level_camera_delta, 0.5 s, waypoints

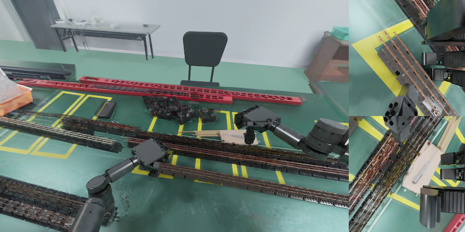R 336 571 532, -1 100 0, -16 0 -99, 78, tips -59 -48 146, -81 -137 145, -57 -156 143, -6 -90 64. L -77 676 435, -1 100 -6, 35 6 94, 32, tips -59 87 125, -64 135 125, -30 131 118, -11 105 32. Base. Camera 697, 0 66 75, 100 0 0

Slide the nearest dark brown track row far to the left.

R500500500500500500502t500500500i500501500m500501500r500500500 L495495497499499501468t500500500i500501500m500500500r500500500 B500500500
